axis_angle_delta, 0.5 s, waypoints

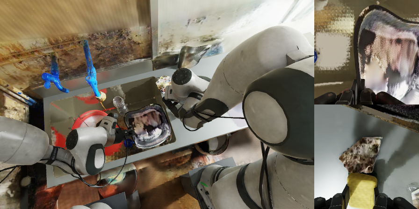R 377 -270 301, -1 -22 -98, 94 32 -8, 40. L 331 47 252, 9 -54 -84, 13 -83 54, 9. Camera 114 -23 1135, 36 -11 -93, -29 -96 0

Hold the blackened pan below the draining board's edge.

right position: -0.8 2.2 0.2; rotation: -0.64 -0.15 -0.76 6.6; gripper: 0.1
left position: -0.2 -0.1 0.1; rotation: -0.41 0.81 -0.43 0.2; gripper: 0.0
